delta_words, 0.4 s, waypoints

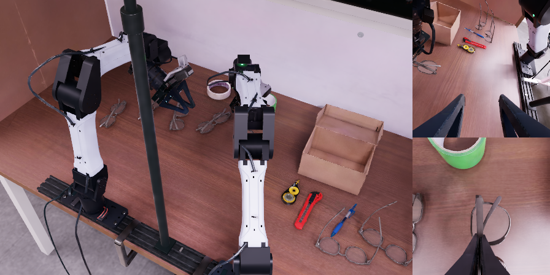R 147 922 985, 23 93 28, 82 -3 -57, 4. L -54 771 868, 74 49 -46, -35 -31 -88, 40. Camera 1021, 0 72 70, 100 0 0

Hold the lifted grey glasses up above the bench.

R left 13 up 60 near 18 tipaway 4 ccw 21 tipright 5 close 4 L right 2 up 8 near 4 ccw 1 tipleft 5 close 1
